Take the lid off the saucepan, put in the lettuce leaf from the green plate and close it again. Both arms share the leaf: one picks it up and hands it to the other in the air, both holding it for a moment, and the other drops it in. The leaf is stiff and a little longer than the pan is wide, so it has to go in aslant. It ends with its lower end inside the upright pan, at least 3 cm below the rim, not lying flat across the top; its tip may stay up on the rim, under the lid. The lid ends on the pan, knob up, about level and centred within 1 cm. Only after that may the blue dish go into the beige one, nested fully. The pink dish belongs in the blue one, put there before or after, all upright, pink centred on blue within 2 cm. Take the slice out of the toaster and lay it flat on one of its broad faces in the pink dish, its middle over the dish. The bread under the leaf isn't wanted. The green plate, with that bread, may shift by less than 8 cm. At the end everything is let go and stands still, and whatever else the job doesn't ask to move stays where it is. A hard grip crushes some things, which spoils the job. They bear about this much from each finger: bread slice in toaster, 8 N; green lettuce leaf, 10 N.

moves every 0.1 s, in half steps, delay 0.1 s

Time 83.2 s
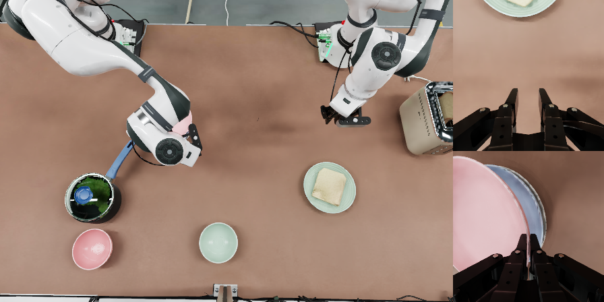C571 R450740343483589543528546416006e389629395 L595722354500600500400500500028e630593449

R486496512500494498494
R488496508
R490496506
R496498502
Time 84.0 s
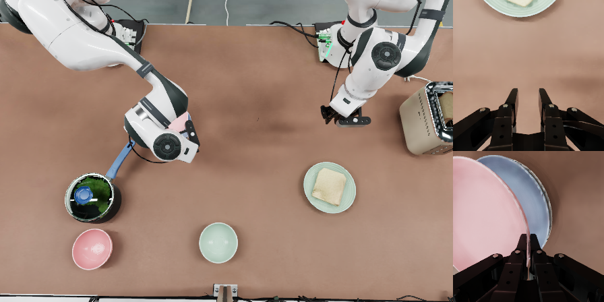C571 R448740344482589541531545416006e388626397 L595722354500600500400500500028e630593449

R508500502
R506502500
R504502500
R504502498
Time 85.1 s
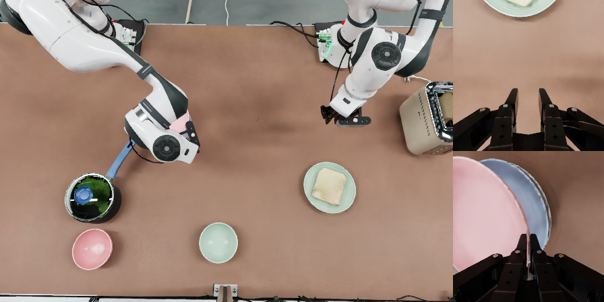C571 R449741345483589542531545417006e388627396 L595722354500600500400500500028e630593449

R502542498
R500536498
R496528498
R496522496
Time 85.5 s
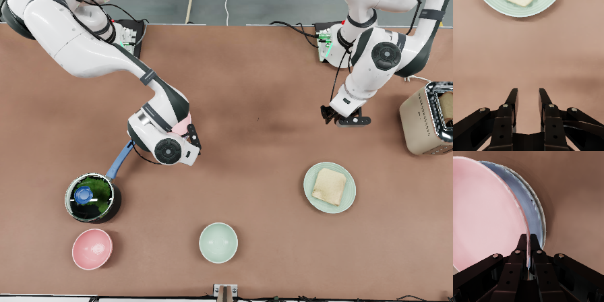C571 R450747345485589542531545417006e389629395 L595722354500600500400500500028e630593449

R496518496
R496516496
R494512496498496502494
R494510496498496502494
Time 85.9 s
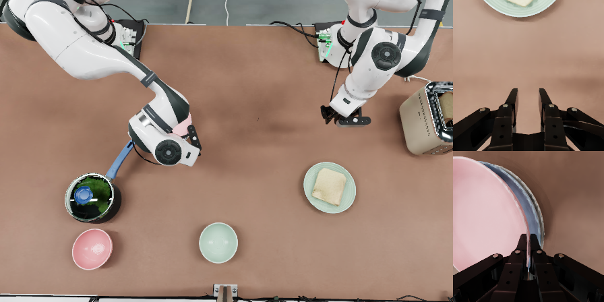C571 R450749345485589543531545417006e389630394 L595722354500600500400500500028e630593449

R494510496498496504494
R494508496496496504494
R496508496496496504494
R496506496496496504494
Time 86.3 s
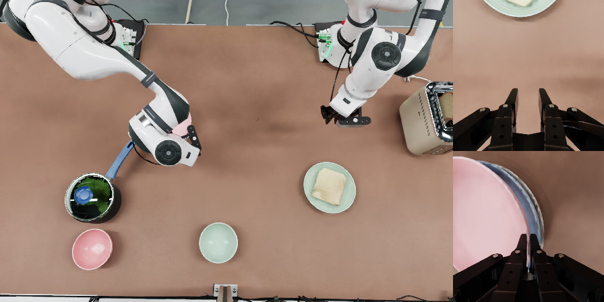C571 R449749345485589543532545417006e389630394 L595722354500600500400500500028e630593449

R496504496498498502514
R498502498498498502508
R498500498498500502508
hold
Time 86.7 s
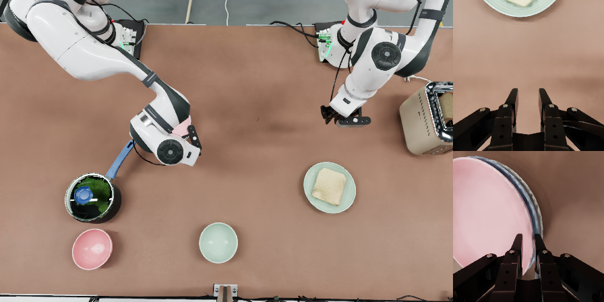C571 R449750345483589541533545417015e389631394 L595722354500600500400500500028e630593449

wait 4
R502492500
R504488496
R506470488
R508452480
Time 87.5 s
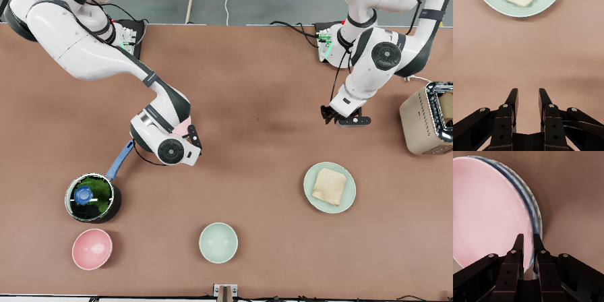C571 R449749345483590541533544417013e389630394 L595722354500600500400500500028e630593449

R503432470500510500500
R499416464498518502500
R485416464496538502540
R471420469494554500540
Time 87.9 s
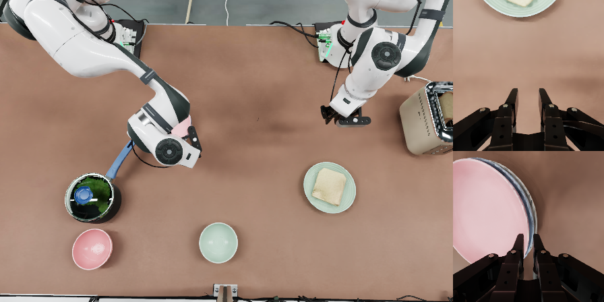C571 R450743340484591539529542414014e389629395 L595722354500600500400500500028e630593449

R451434477492574500540
R436448482490588500526
R426460488486598500513
R420464496484600500500
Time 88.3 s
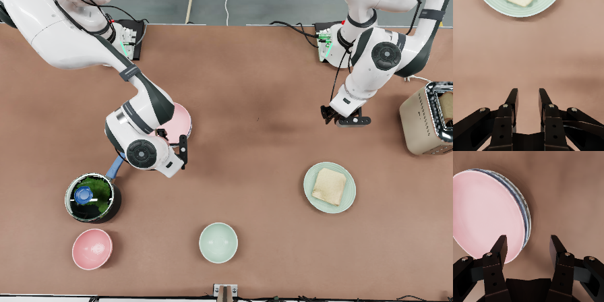C571 R445734333496593537496537407054e383623398 L595722354500600500400500500028e630593449

R418464500484602502500
R418462504482602502500
R420464502484602504500
R420466502484602506500
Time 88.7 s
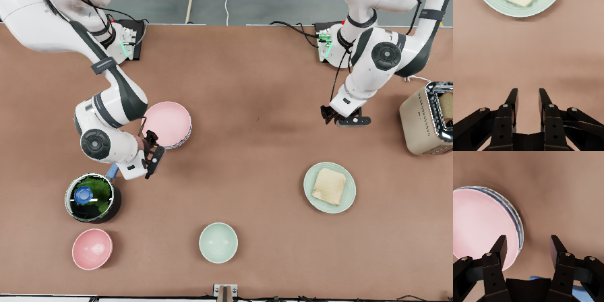C571 R434731329511596526450528418055e377613407 L595722354500600500400500500028e630593449

R422472500488602510500
R422478498490602512500
R424484494494602512500
R428488492494604512500
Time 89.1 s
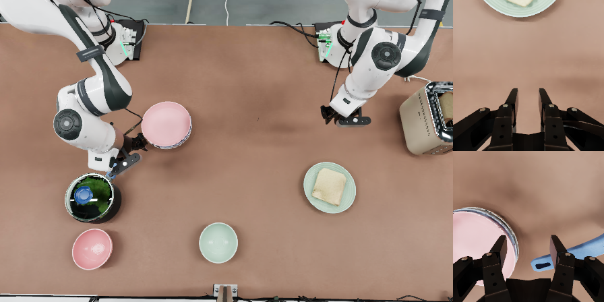C571 R422729327513598512415518451055e375606417 L595722354500600500400500500028e630593449

R430490490496604514500
R430490488496602514500
R428490486496600516500
R426492484494596518500
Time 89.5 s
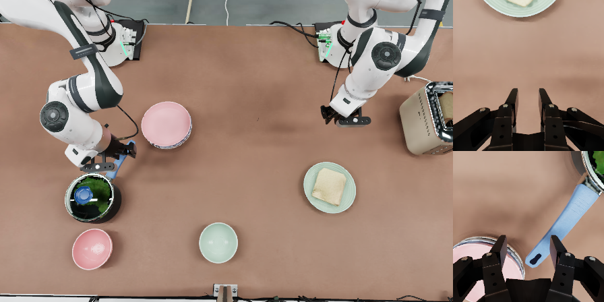C571 R411729324510599505400510501055e375604421 L595722354500600500400500500028e630593449

R432498486496584518500
R442504489496574514500
R460508493496552510500
R472512495496536506500
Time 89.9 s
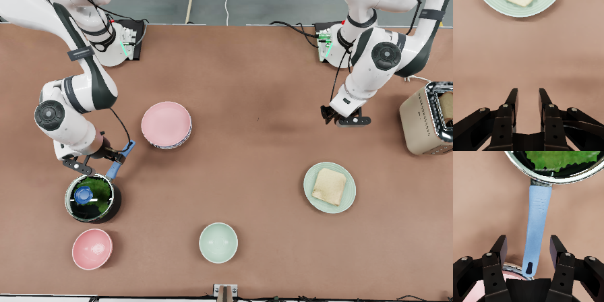C571 R402730322502600501409502542055e375603421 L595722354500600500400500500028e630593449

R482510498498520504500
R488506498498512502500
R492504496498506502500
R494502494
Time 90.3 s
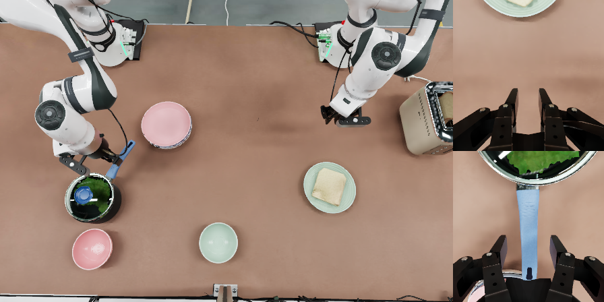C571 R400732322501600501414500551055e375603421 L595722354500600500400500500028e630593449

R494500494
R494500494
R494500496
R496500496
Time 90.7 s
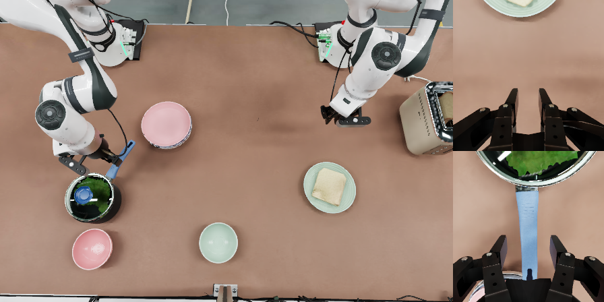C571 R400732322500600500415500552055e375603421 L595722354500600500400500500028e630593449

hold
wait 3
R500508500
R500514500
R500530500
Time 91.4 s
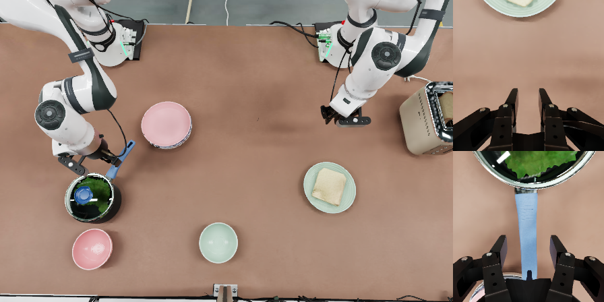C571 R399732321500600500415500553055e375603421 L595722354500600500400500500028e630593449

R500546500
R500558500
R500566500
R500562500
